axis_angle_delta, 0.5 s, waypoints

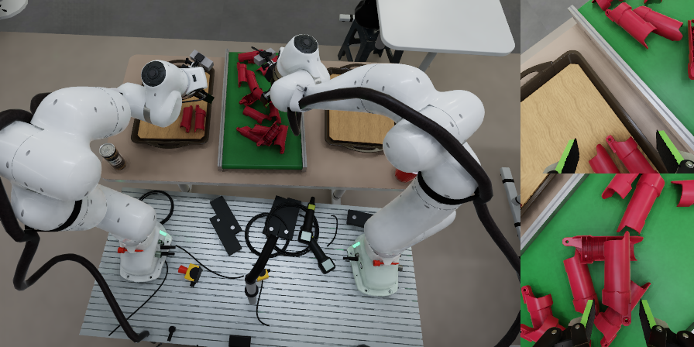R 491 -27 107, 18 23 -96, 70 -72 -4, 57. L 490 237 128, 48 -16 -86, -49 -86 -12, 88. Camera -274 3 1085, 42 0 -91, 4 -100 1

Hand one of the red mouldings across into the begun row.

right position: 0.2 0.4 -2.2; rotation: 0.92 -0.37 -0.13 0.4; gripper: 1.7
